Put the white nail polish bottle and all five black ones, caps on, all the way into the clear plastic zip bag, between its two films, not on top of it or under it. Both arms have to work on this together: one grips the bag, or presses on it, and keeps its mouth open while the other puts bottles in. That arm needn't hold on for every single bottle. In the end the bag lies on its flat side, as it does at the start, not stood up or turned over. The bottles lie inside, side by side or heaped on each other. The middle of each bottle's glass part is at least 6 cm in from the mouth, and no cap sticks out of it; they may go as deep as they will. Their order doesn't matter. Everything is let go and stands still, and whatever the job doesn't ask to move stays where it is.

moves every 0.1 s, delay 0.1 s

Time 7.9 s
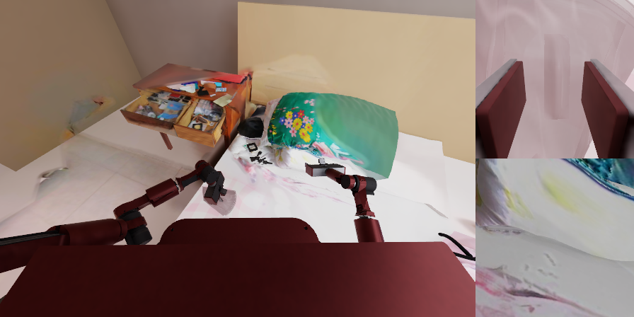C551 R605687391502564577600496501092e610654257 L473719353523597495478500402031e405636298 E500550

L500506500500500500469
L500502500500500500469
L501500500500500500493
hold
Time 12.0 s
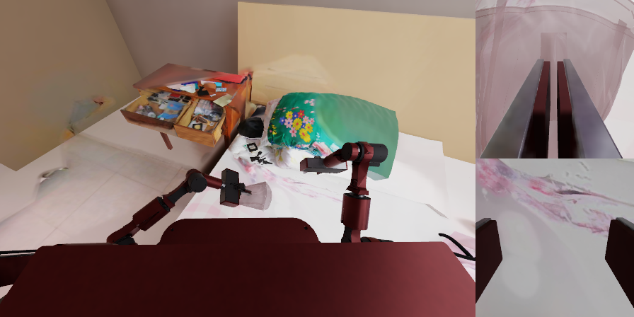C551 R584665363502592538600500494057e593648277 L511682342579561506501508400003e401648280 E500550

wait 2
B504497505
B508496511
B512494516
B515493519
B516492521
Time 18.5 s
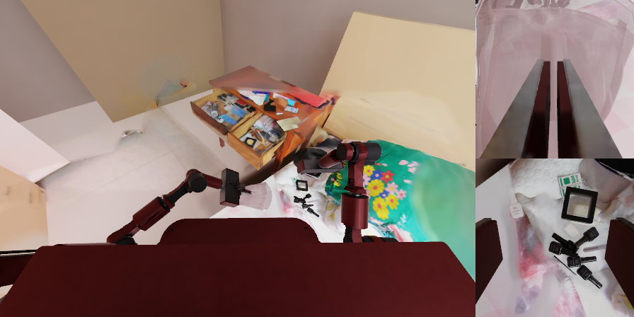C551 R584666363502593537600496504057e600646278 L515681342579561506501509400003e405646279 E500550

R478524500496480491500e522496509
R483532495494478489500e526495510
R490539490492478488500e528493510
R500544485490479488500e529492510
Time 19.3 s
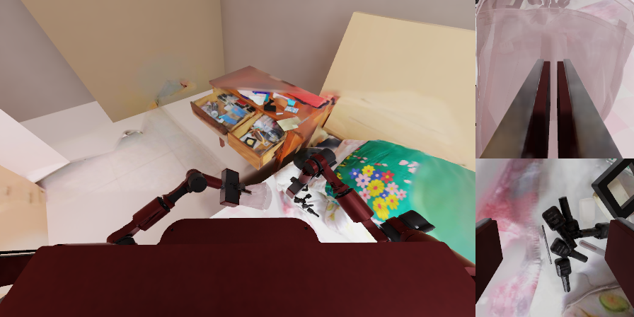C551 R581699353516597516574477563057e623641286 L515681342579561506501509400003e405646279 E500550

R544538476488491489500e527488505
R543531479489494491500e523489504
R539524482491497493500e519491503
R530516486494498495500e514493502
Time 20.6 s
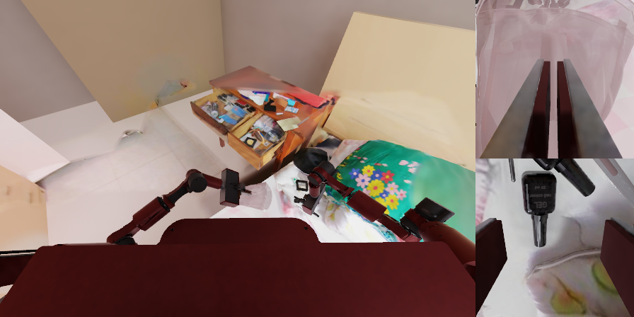C551 R607718340534594498561480577051e637635288 L515681342579561506501509400003e405646279 E500550

R509505493500500500491e500511482
R509505492500500500490e499512481
R509506490500500500492
R507506493500499500491
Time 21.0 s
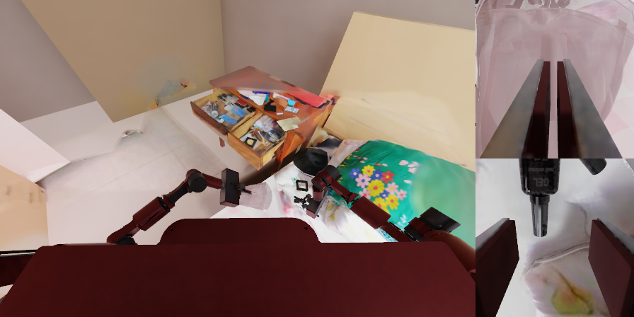C551 R611720336534594498560480577038e639637282 L515681342579561506501509400003e405646279 E500550

R507507495500500500492
R505509497
R502511498e494507492
R500512499e492508493
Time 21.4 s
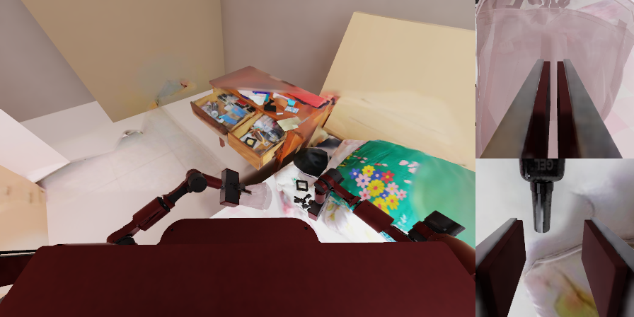C551 R613724335533594498560480577031e640638279 L515681342579561506501509400003e405646279 E500550

R499513499
R500512500
R500512500
R500511500
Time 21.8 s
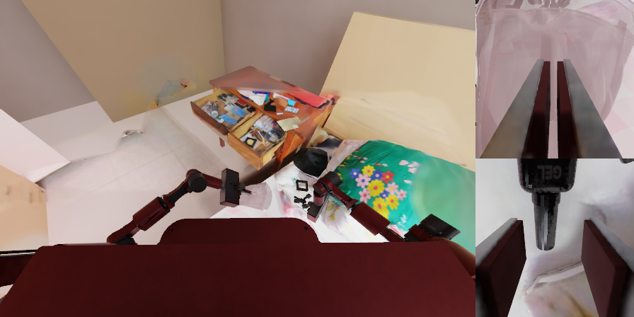C551 R613729335533594498561480577031e638640278 L515681342579561506501509400003e405646279 E500550

R500510499
R500506500500500500470
R500502500500500500470
R500500500500499500487
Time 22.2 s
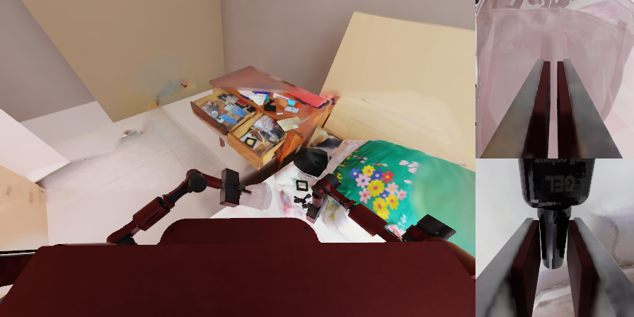C551 R613732334533594498561480577014e636641277 L515681342579561506501509400003e405646279 E500550

R500500500500499500487
R501500500500500500487
R500487500
R500473500e506498499
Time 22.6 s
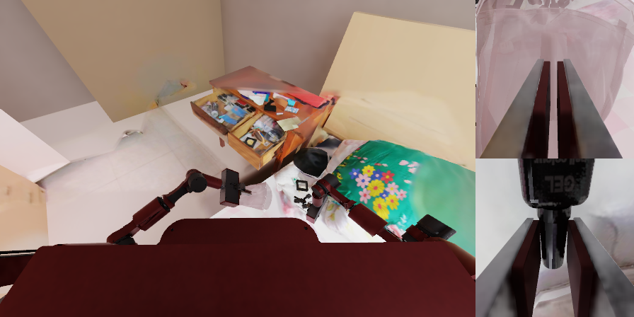C551 R613731334533594498560480578014e637641277 L515681342579561506501509400003e405646279 E500550

R501469499e507497499
R500468501
R501482500
R501495501
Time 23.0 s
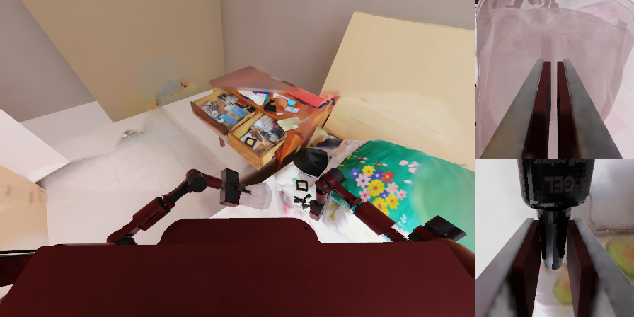C551 R613719334534594499559480578014e640639277 L515681342579561506501509400003e405646279 E500550

hold
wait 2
R480488500499506506490
R460476501499511512490
R454472502499512514490
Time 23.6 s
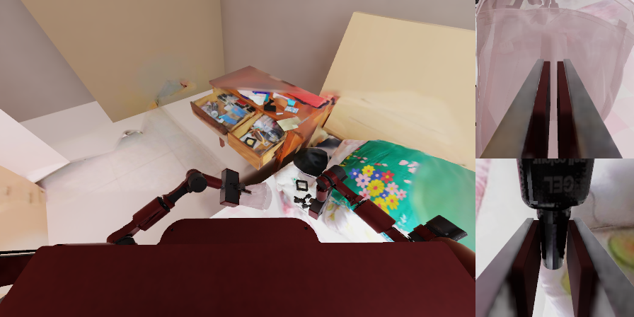C551 R608715334528596495565484574014e639639278 L515681342579561506501509400003e405646279 E500550

R455471502499512514490
R455471501499512514490
R454471502499512515490
R455472501499511514490
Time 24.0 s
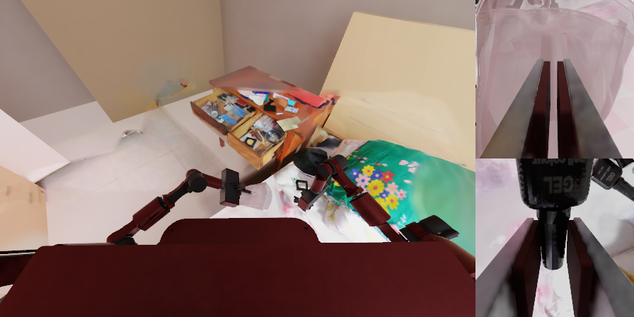C551 R588702335505599491580501560014e633640281 L515681342579561506501509400003e405646279 E500550

R455472501498511514490
R454471502498512514490
R453471502499512514490
R454471501499512515490
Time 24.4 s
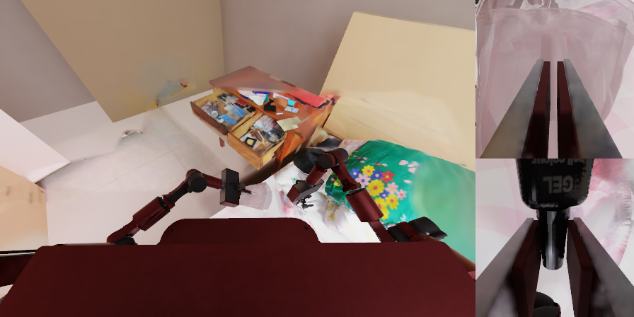C551 R568690335482598489587521544014e625642283 L515681342579561506501509400003e405646279 E500550

R454471501499512515490
R468482501499509510490
R483492500499505507490
R487495500500505506490
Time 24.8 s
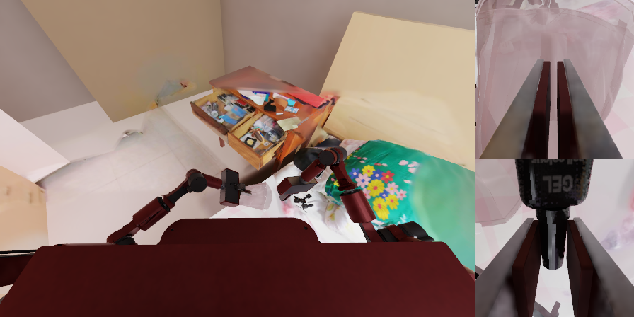C551 R552680335463593492588537530014e617644281 L515681342579561506501509400003e405646279 E500550

R486495500500506506490
R488495500499504505490
R489500501499507509490
R488505502499511513490
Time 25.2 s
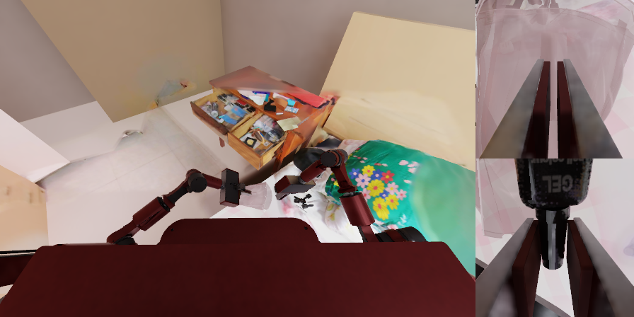C551 R547678336454589495586546523014e615646278 L515681342579561506501509400003e405646279 E500550

R493505500499507508490
R494506500499507508490
R490508502499511513490
R489509502499513514490
